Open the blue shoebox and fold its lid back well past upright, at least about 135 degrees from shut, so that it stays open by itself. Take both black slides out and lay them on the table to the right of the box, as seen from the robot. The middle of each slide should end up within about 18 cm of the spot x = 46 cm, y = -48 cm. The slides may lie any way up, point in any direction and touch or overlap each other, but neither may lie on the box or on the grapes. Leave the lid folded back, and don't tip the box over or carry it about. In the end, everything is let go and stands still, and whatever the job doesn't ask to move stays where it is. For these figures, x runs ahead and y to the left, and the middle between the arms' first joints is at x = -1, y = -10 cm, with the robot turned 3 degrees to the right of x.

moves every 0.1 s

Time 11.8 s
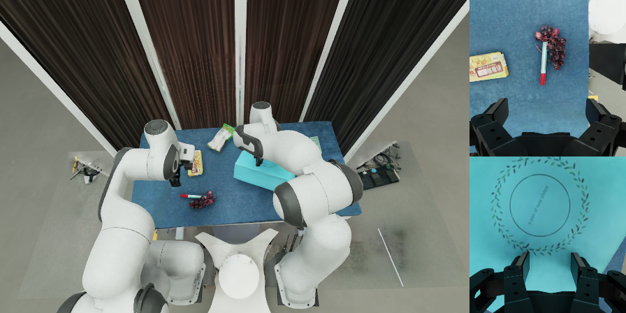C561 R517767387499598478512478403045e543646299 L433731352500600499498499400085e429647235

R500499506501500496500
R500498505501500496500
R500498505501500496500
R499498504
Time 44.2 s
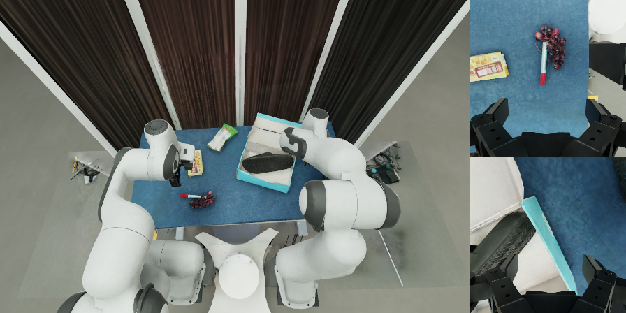C561 R567767387495600493570498429070e558641291 L433731352500600499498499400085e429647235

R471500513493513494500
R469501514493514494500
R469501514492515493500
R465500516492516493500
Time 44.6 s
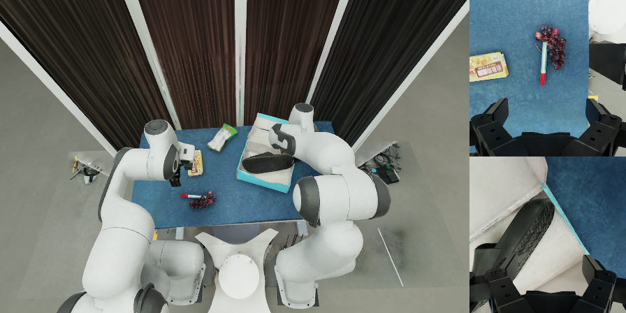C561 R554767392497599488558492419070e555643297 L433731352500600499498499400085e429647235

R472500514493513493500
R470500515493513493500
R469500516493514492500
R465499518493516492500
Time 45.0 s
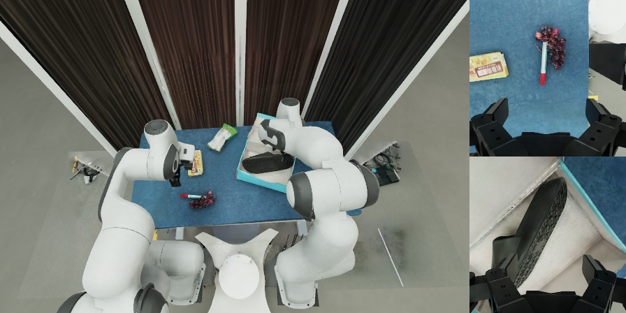C561 R544767395499599484549486414070e552646302 L433731352500600499498499400085e429647235

R471499515494513493500
R469500516494514493500
R467500516493515493500
R464499518493516492500
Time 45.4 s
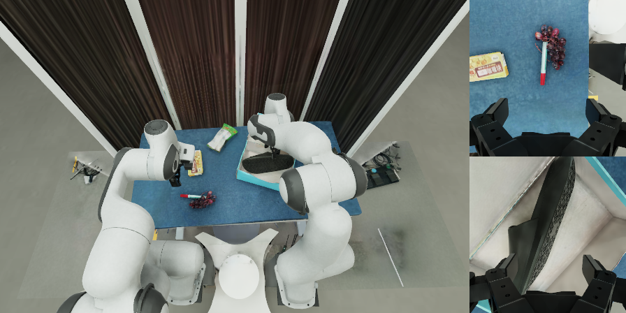C561 R534768399501598479537480409070e548649307 L433731352500600499498499400085e429647235

R468499516494514493500
R469500516494512494500
R474500513494511495500
R478499512495511496500
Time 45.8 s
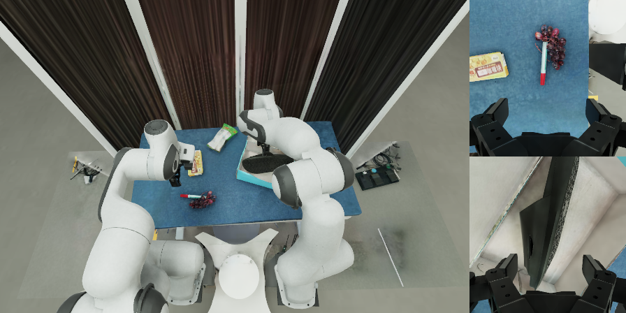C561 R523768403502596474526474407070e544653314 L433731352500600499498499400085e429647235

R481498511496510496500
R484497509496509496500
R486497507497507496500
R488497505497506496500
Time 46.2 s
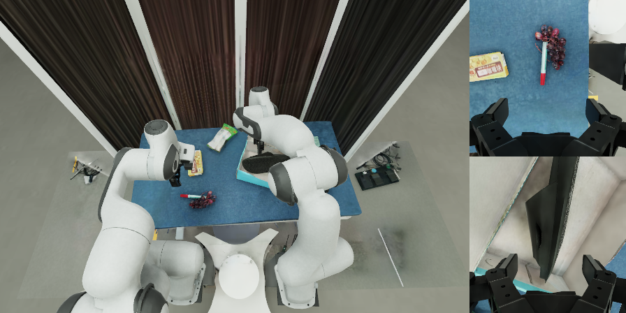C561 R518768406502596472520472406070e542656317 L433731352500600499498499400085e429647235

R489497504497506496500e498507509
R490497503497506496500e498507508
R491497504497506496500
R496496504498505496500
